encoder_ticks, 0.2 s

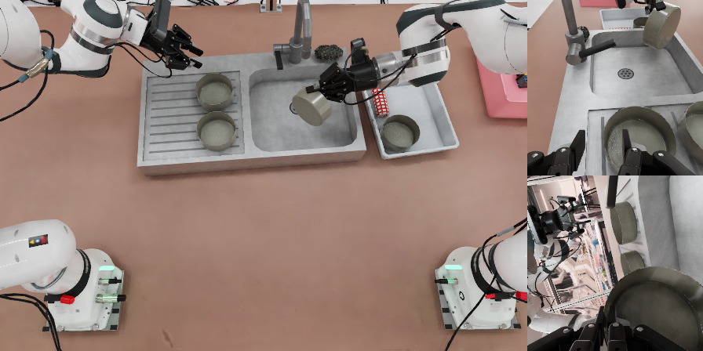R joints 10 27 12 -120 90 110 -42, 473 -92 209, -16 96 -21, -18 -24 -95, 8. L joints 14 28 -31 -111 -51 134 116, 599 229 192, -1 -77 -64, -100 1 0, 43. Camera -99 33 1037, 36 1 -93, 0 -100 -1
2156,2361,2183,688,3066,3299,1568,8,2209,2370,1692,781,1471,3571,3363,43

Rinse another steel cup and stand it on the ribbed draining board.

2133,2382,2193,674,3124,3258,1670,0,2209,2370,1692,781,1471,3571,3363,43
